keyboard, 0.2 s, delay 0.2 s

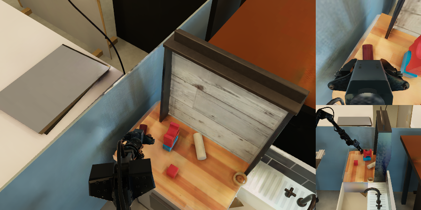R -57 795 409, 10 75 66, 99 0 -15, 46. Camera 843, 0 83 56, 100 0 0

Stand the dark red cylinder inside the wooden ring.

> d2 f5 w1 x1
